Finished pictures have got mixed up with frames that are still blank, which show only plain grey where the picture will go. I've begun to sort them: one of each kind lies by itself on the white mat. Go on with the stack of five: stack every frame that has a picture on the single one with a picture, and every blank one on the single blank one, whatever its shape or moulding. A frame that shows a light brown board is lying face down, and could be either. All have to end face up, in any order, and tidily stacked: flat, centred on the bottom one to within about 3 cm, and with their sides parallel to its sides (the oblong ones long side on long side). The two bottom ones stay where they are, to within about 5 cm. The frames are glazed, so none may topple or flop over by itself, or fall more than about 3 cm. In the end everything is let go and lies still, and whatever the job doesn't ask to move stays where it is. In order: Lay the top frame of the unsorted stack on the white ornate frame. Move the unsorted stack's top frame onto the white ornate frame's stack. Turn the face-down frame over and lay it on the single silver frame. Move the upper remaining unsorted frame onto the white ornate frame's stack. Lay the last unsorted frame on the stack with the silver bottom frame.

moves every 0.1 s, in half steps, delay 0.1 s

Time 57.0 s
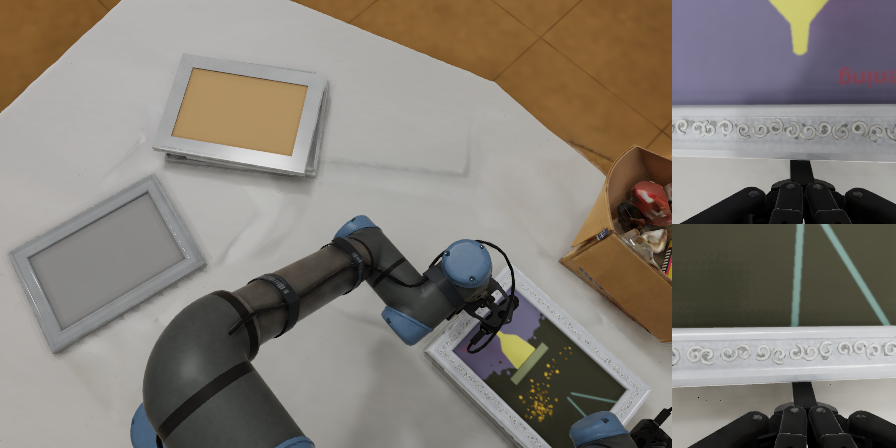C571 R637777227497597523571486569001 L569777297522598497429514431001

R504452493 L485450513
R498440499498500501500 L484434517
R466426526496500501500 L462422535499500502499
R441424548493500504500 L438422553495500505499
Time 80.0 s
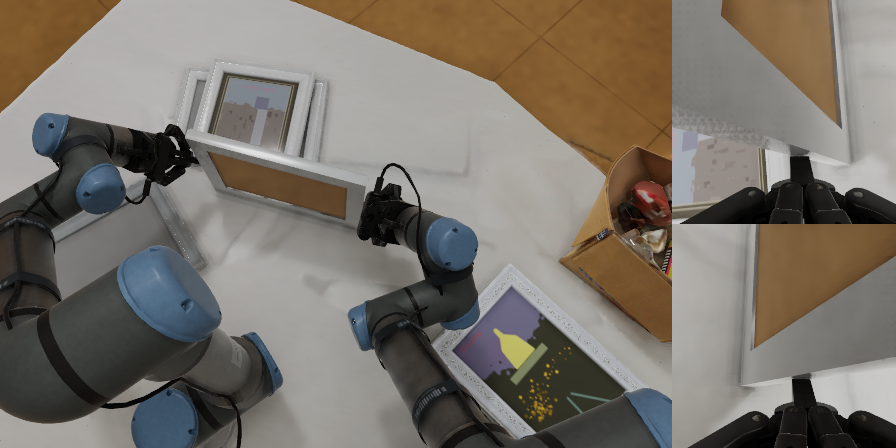C571 R518760344462580547525460588000 L427760370558579519474540412001

R502496499460502513500 L499498498460500511499
R502496499460500513500 L499500498458500512499
R502498499460500511500 L498500499458500512499
R500498500460500511500 L498500499458500514499
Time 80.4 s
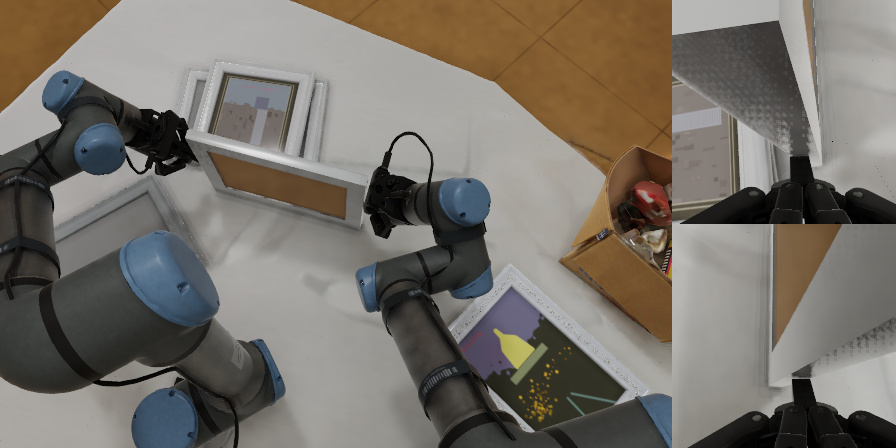C571 R518760343455586525528487595000 L427760370552586497472514405001

R500498500460500511500 L498498499460500513499
R500498500460500513500 L499500498460500513499
R502498501460500513500 L499498498460500511499
R502498499460502513500 L499498498460500511500
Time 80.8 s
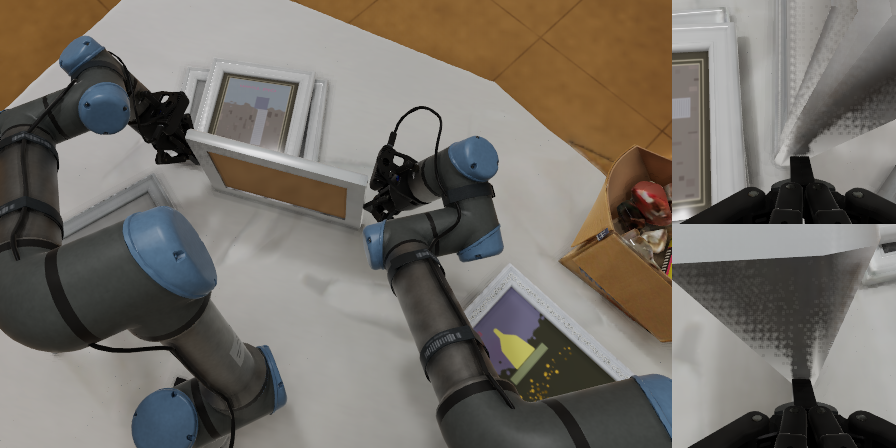C571 R517760343449586502527514595000 L427760369545586474472486405001

R502496499460502511500 L498498501460500511500
R500496500458500512500 L498500499458500514500
R501496502457498510500 L498498499459500516499
R502498501458498507500 L498498499461504517499
